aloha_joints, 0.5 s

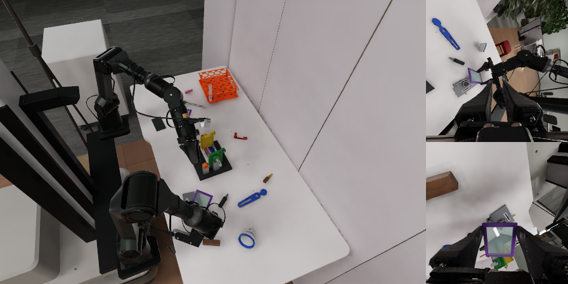R joints -17 98 -35 43 51 81, 219 -247 62, -2 57 -82, -76 52 38, 68. L joints -50 107 -85 -52 38 7, 254 -153 259, 4 -81 -58, -40 -55 74, 20. Camera 134 -627 959, 22 58 -78, 93 -36 0
[-0.870, 1.865, -1.489, -0.914, 0.657, 0.122, 0.20, -0.297, 1.709, -0.613, 0.748, 0.888, 1.409, 0.68]

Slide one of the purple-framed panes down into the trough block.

[-0.901, 2.062, -1.398, -1.022, 0.586, 0.013, 0.20, -0.362, 1.638, -0.506, 0.955, 0.954, 1.600, 0.27]
